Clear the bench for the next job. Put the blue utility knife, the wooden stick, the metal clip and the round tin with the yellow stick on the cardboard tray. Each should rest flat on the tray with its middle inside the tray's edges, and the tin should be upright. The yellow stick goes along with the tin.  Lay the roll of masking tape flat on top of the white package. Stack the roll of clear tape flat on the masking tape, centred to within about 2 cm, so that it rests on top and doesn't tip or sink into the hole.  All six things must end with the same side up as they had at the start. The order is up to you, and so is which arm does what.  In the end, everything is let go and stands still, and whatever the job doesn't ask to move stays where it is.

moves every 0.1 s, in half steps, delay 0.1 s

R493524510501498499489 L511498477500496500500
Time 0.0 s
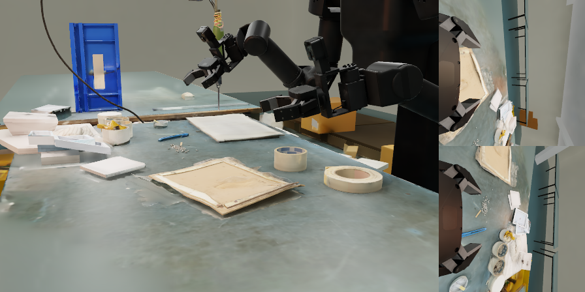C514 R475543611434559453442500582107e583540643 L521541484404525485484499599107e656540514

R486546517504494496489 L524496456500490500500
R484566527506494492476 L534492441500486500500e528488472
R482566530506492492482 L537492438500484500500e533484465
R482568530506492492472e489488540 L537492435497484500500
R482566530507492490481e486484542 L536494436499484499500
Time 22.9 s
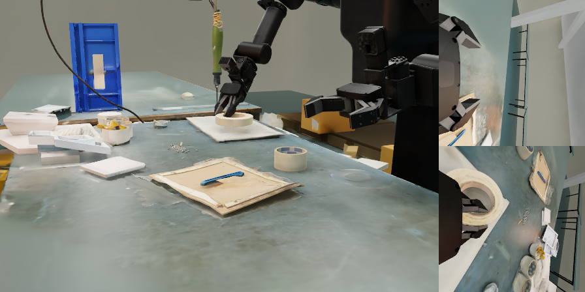C514 R501572637459571443419500559032e566463696 L545537442417525450448499586107e669532502

R496516490
R497518492
R497512492
R497508492
R494508491
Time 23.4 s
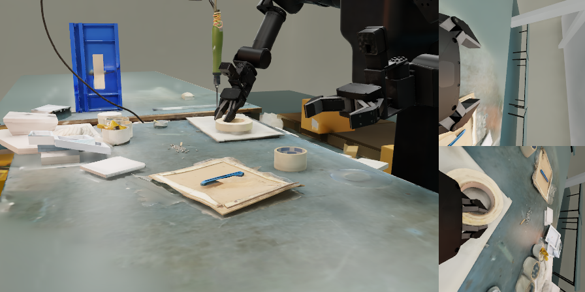C514 R501576637459571443419500558032e565467696 L545537442417525450448499586107e669532502

R494508491499502501490
R496510490
R497504492
R496500493499500501518
R497498494499500501518
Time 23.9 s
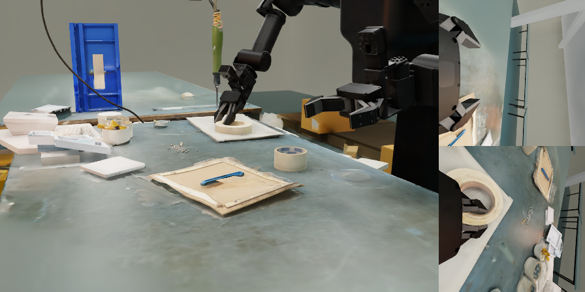C514 R501578637458571443419500559033e565469696 L545537442417525450448499586107e669532502

R497498494499500501516
R497498492497500500505
R496498493
R497496494
R496496496
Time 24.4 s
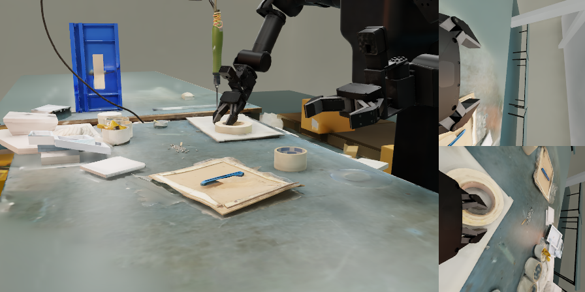C514 R501578636459571443419500559049e565469696 L545537442417525450448499586107e669532502

R497498497
hold
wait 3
R496474501
R493448504
R470444515501510501500
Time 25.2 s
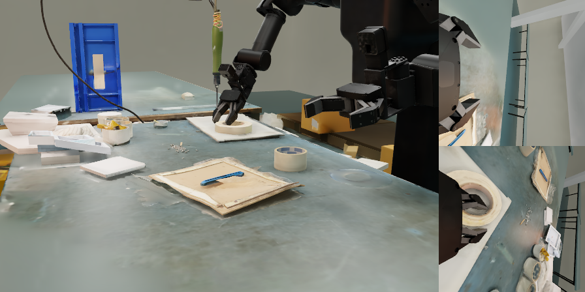C514 R500573636459570442419501559049e565467696 L545537442417525450448499586107e669532502

R455456525501520501500
R449470528501528501505
R446478531501534501505
R450488527501536501507
R450490527501536501500
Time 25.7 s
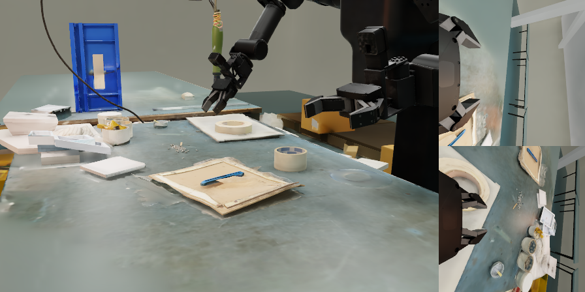C514 R488566644444571456438500578054e566462696 L545537442417525450448499586107e669532502

R453496521500536500506
R455496520500536500500
R456498521500536500505
R453498524499536501500
R455502522499536501505
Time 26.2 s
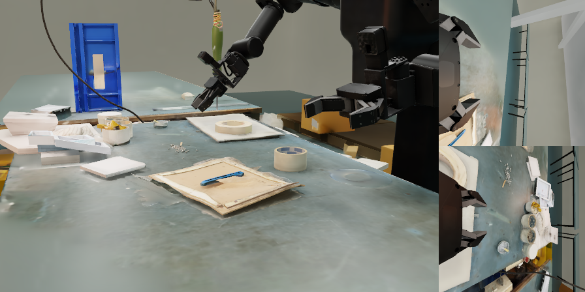C514 R476566650433571477467500595061e564467696 L545537442417525450448499586107e669532502

R455502522500536500500
R455502522500536500506
R452502522501536501500
R453506524501536501505
R453508521499536501500
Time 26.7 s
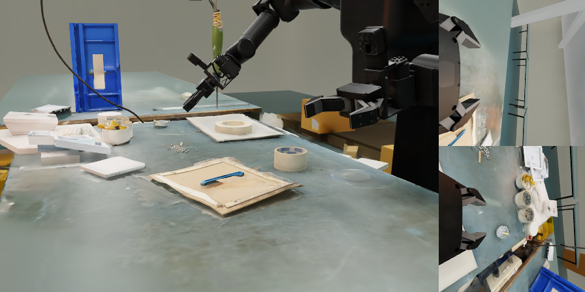C514 R465567656429571500500500600068e561475694 L545537442417525450448499586107e669532502

R455510522499536501505
R459512521500530500500
R467510515500522500500
R474508514500518500500
R480510511500516500500
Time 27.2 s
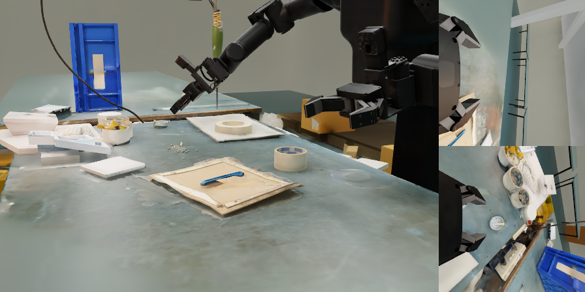C514 R456570661432571517524500597072e557485689 L545537442417525450448499586107e669532502

R483510508500512500500
R487508507500508500500
R489506508501508501500
R489506508501508501500
R489506506500508500500
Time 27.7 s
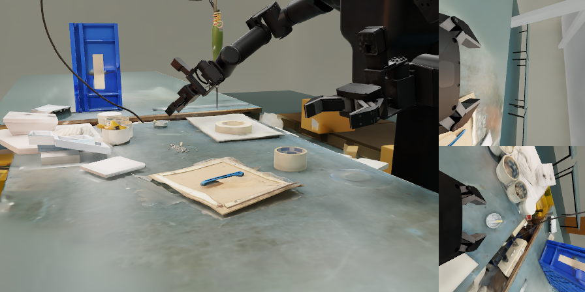C514 R453573662433571523532500595072e555489687 L545537442417525450448499586107e669532502

R489504508500508500500
R491502506
R497502503
hold
hold
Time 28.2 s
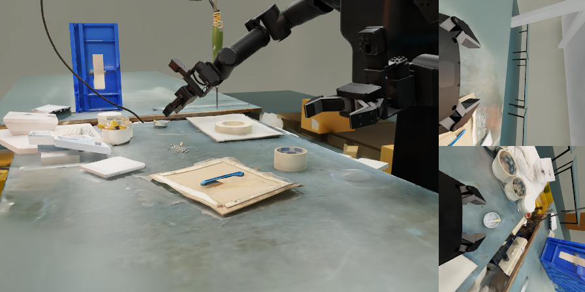C514 R452573663434571525536500593072e553492685 L545537442417525450448499586107e669532502

hold
R487514510
R472528517
R479522513
R482520510
R477522508
R477524508
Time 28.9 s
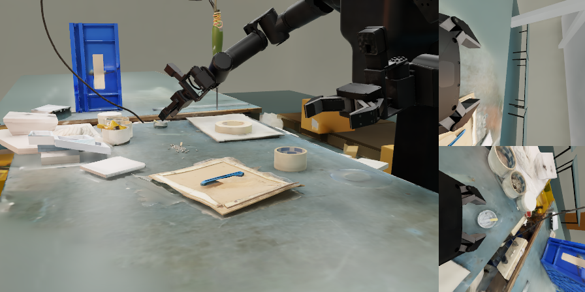C514 R446579666434571525536500593072e551496681 L545537442417525450448499586107e669532502

R486514506
R489512506
R490512504
R490512504
R492510503
